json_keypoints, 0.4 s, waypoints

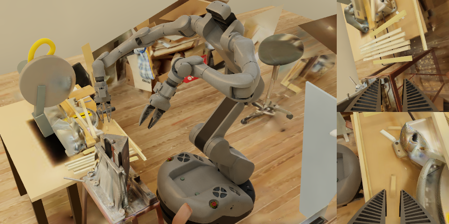R 538 -362 41, 15 45 -88, 95 -32 0, 28. L 519 100 289, 53 -14 -84, -80 25 -54, 44. Base. Camera 1199 1331 1320, -45 -69 -56, -83 55 0
{"right": {"points": [519.4, -415.9, 147.2, 514.8, -354.6, 41.3, 560.3, -370.0, 41.3]}, "left": {"points": [456.0, 116.9, 390.2, 493.5, 108.0, 272.1, 544.6, 92.0, 306.8]}, "base": [0.0, 0.0, 0.000]}

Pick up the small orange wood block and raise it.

{"right": {"points": [522.6, -405.9, 128.0, 518.0, -344.4, 22.0, 565.2, -361.1, 22.1]}, "left": {"points": [456.0, 116.9, 390.2, 493.0, 108.2, 271.8, 545.1, 91.8, 307.2]}, "base": [-0.1, 0.0, 0.000]}
